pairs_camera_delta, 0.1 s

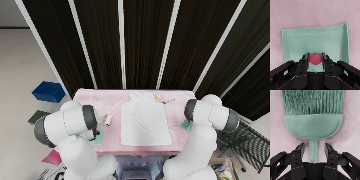R 571 369 1127, -1 69 73, 69 -52 50, 45. L -355 404 1070, -2 69 73, 1 73 -69, 26. Camera 1085, 1 -69 -73

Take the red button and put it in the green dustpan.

R: position x=-2 y=-1 z=-3 rotation rx=-0.1 ry=-0.4 rz=+0.3 grip=-14 | L: position x=+0 y=+0 z=+0 grip=-22
